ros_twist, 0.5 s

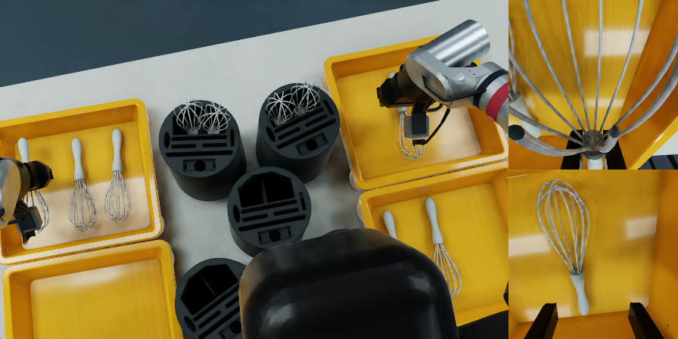R 459 -344 90, 7 -1 -100, 17 99 0, 63. L 465 449 68, 25 6 -97, -7 100 5, 14. Camera 146 41 1097, 23 -5 -97, -21 -98 0

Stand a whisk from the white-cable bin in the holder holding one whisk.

right_twist: {linear: {x: 0.009, y: -0.031, z: -0.010}, angular: {x: -0.15, y: -0.03, z: 0.20}}
right_gripper: {position: 0.063}
left_twist: {linear: {x: 0.000, y: 0.000, z: 0.000}, angular: {x: 0.00, y: 0.00, z: 0.00}}
left_gripper: {position: 0.000}
